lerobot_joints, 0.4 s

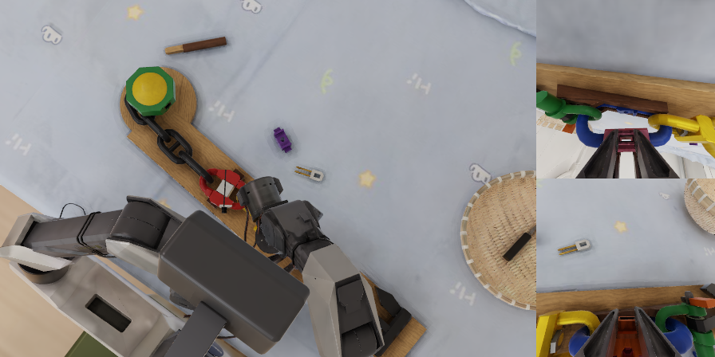R joints 56 131 -102 56 -37 64, 283 -46 75, 23 -25 -94, -14 -96 23, 20. L joints -72 129 -44 -53 53 142, 232 -40 73, 76 -25 -60, 13 96 -24, 19. Camera 167 -38 1190, 15 11 -98, 58 -82 0
{"right_j1.pos": 56.3, "right_j2.pos": 131.0, "right_j3.pos": -102.2, "right_j4.pos": 55.8, "right_j5.pos": -36.6, "right_j6.pos": 63.9, "right_grip.pos": 21, "left_j1.pos": -72.3, "left_j2.pos": 128.7, "left_j3.pos": -44.3, "left_j4.pos": -52.6, "left_j5.pos": 53.1, "left_j6.pos": 142.3, "left_grip.pos": 21}

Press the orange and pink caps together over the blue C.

{"right_j1.pos": 56.4, "right_j2.pos": 130.9, "right_j3.pos": -102.2, "right_j4.pos": 55.5, "right_j5.pos": -36.1, "right_j6.pos": 63.7, "right_grip.pos": 0, "left_j1.pos": -72.1, "left_j2.pos": 128.7, "left_j3.pos": -44.5, "left_j4.pos": -52.4, "left_j5.pos": 53.3, "left_j6.pos": 142.1, "left_grip.pos": 38}
